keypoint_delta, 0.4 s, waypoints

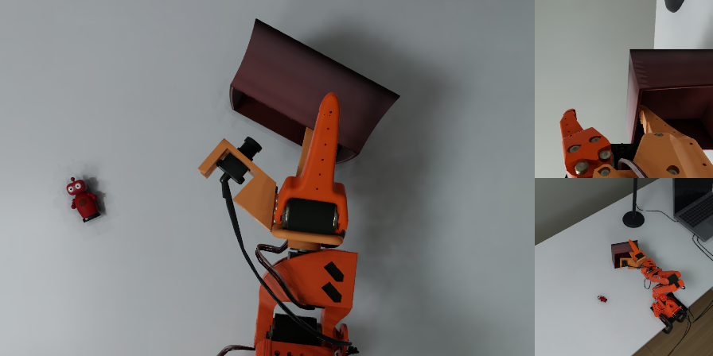R 49 349 53, 12 6 99, 0 100 -6, 58. Camera 477, 3 100 3, 100 -3 0

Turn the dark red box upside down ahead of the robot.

R492472508488549519480588457
